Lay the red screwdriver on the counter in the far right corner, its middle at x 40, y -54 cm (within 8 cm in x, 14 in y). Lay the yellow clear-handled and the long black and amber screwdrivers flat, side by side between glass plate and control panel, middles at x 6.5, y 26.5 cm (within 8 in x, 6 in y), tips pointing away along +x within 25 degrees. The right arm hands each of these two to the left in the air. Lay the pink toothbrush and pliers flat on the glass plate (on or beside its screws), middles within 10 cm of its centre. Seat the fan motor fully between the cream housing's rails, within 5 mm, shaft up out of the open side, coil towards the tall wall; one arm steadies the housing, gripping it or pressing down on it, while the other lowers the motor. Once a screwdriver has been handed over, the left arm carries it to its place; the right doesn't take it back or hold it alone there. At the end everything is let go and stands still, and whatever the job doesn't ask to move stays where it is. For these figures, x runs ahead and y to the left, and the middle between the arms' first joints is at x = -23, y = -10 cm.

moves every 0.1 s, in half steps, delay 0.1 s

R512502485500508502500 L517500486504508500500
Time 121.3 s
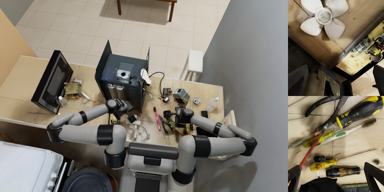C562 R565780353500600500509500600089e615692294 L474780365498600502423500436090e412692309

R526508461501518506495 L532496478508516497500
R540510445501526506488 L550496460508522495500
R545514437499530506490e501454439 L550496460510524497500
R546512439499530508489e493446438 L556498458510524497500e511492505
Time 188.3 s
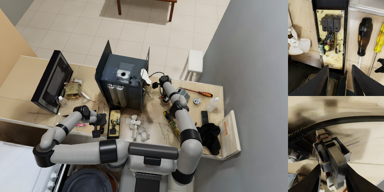C562 R556800421525597494504506600031e553710343 L445770347523596513403524498031e416670281

R500434514506500497470e530464495 L530466497511496489500
R498442516508500499470e540474496 L516484500505496493500
R508462503502502500470 L508494501502496496500
R516470502 L508494501
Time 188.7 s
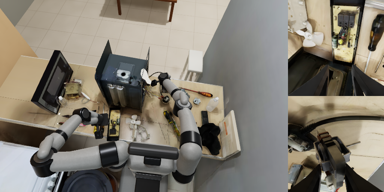C562 R554792422524597496502504600031e556704343 L449766346528595517404528498031e417669274

R512472503 L506494501
R500476504 L506494501504498498500
R498480502 L506496501
R498480502
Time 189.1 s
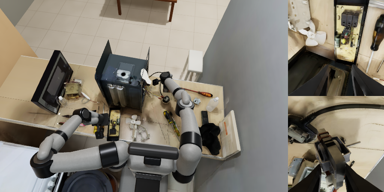C562 R555789422525597496502503600031e557702342 L450765346529594518404530498031e417669274

R498478502
R504478504
R506482503
R504486502
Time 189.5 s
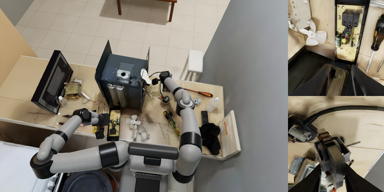C562 R555787422525597497502503600031e558701342 L450765346529594519405530497031e417669273

R502488502
R502488504
R502488504
R502488504
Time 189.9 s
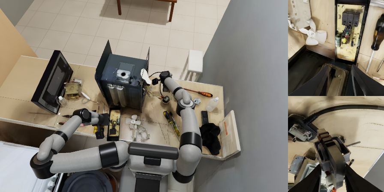C562 R555787422525597496502503600031e558701342 L451765346529594519405530497031e417669273

R502492504
R502496502
hold
hold
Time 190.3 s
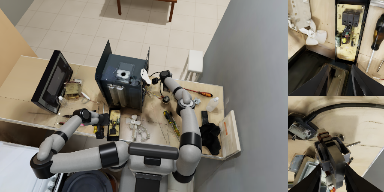C562 R555786422525597497503503600031e561699341 L451765346529594519405530497031e418670273

R496488482503492506490 L519496494505510493500
R492478465505484513490 L539490488511518489500
R501470454508478519490 L556486482514524484500
R515462452510478521490 L563482485518528484500
R514466446511476523490 L567484483520530484500
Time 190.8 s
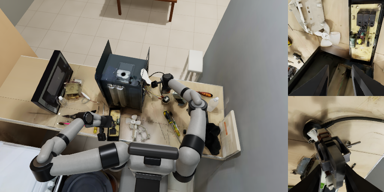C562 R551782414515599501489500599031e573693337 L459763343539589522408537513031e418670271

R506472443511474525490 L567484483520528484500
R502478441509474527490 L566486481516526484500
R502480443509474527490 L567486483516528484500
R504484443509474527490 L569488484516528484500
